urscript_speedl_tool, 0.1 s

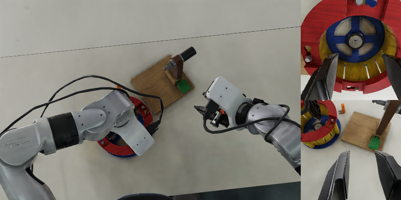R 112 772 202, -63 66 41, 55 1 83, 29. L -64 847 161, 0 100 -1, -75 -1 -67, 56. Camera 919, 0 97 26, 100 0 0

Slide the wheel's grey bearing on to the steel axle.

speedl(in_tool([0.000, 0.000, 0.000, 0.00, 0.00, 0.00]), a=5) # right
rq_move(162) # right
speedl(in_tool([0.000, 0.000, 0.000, 0.00, 0.00, 0.00]), a=5) # left
rq_move(80) # left
